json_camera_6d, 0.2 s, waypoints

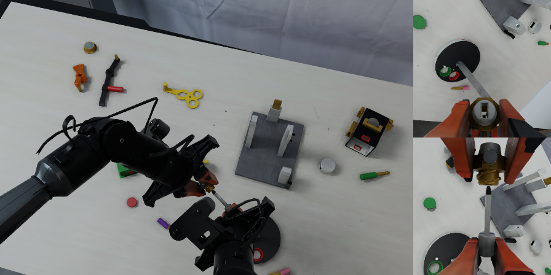R 47 137 710, 5 -29 95, 69 -68 -24, 13. L -4 83 717, 61 36 71, 70 -66 -27, 25. Camera 895, 0 -42 -91
{"right": {"position": [0.047, 0.137, 0.710], "rotation": [-0.717, -0.675, -0.171, 0.695, -0.676, -0.244], "gripper": 0.013}, "left": {"position": [-0.004, 0.083, 0.717], "rotation": [-0.369, -0.659, 0.656, 0.704, -0.658, -0.266], "gripper": 0.025}}

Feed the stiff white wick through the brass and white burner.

{"right": {"position": [0.040, 0.132, 0.711], "rotation": [-0.707, -0.682, -0.188, 0.707, -0.670, -0.227], "gripper": 0.010}, "left": {"position": [-0.004, 0.083, 0.717], "rotation": [-0.368, -0.659, 0.656, 0.704, -0.658, -0.266], "gripper": 0.000}}
